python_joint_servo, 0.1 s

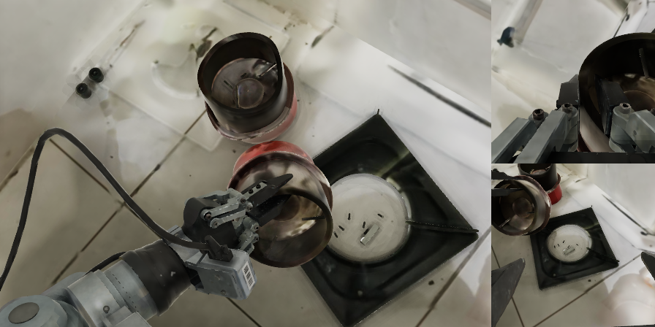R joints -126 54 45 123 20 -8 -21, 246 -244 255, 65 41 -64, 54 -84 0, 101. L joints 80 -65 13 -96 48 4 -8, 345 -54 190, 75 -58 -33, -56 -28 -78, 15. Camera 182 -157 861, 25 21 -94, 22 -96 -16
right.servo_j([-2.198, 0.938, 0.783, 2.147, 0.342, -0.145, -0.358])
right.gripper.move(0.101)
left.servo_j([1.397, -1.134, 0.224, -1.680, 0.832, 0.078, -0.136])
left.gripper.move(0.015)

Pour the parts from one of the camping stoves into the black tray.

left.servo_j([1.462, -1.074, 0.163, -1.739, 0.718, 0.042, -0.131])
left.gripper.move(0.000)
